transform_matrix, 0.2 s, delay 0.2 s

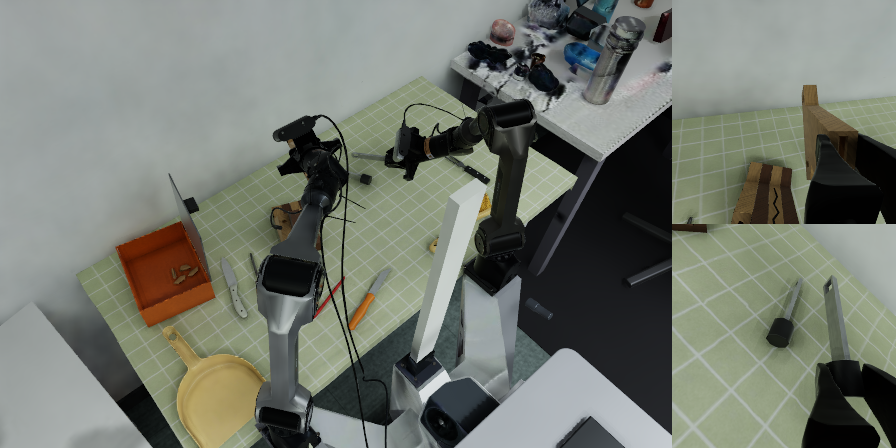R 389 -340 71, 71 29 -65, 61 -71 36, 28. L 405 -63 270, 79 -31 -53, -25 -95 18, 22. Camera -321 443 1147, 47 -39 -79, -64 -77 0
right matrix: 0.354 0.613 0.707 0.389 0.648 -0.705 0.287 -0.340 0.674 0.357 -0.646 0.071; gripper: 0.028
left matrix: 0.557 -0.254 0.791 0.405 0.012 -0.950 -0.313 -0.063 0.831 0.184 -0.525 0.270; gripper: 0.022

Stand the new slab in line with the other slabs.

right matrix: 0.354 0.613 0.706 0.389 0.648 -0.705 0.287 -0.340 0.674 0.356 -0.647 0.071; gripper: 0.016
left matrix: 0.590 -0.309 0.746 0.370 -0.090 -0.943 -0.320 -0.082 0.802 0.122 -0.584 0.232; gripper: 0.011
